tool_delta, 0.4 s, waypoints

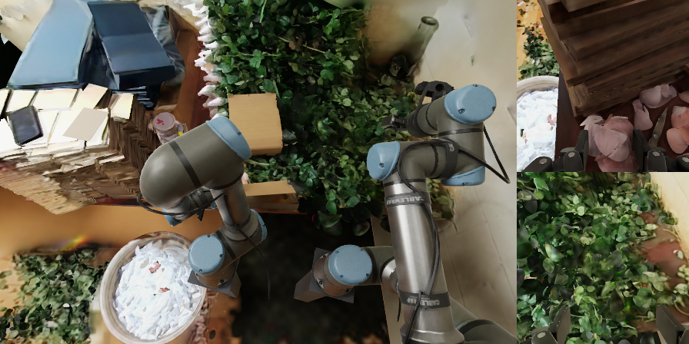R 432 661 502, 11 87 48, 97 2 -25, 87. L -371 1049 498, -61 78 9, 15 1 99, 50. Camera 1098, 0 88 48, 100 0 0

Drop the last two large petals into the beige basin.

R500500500500500500501 L500411482506476495460
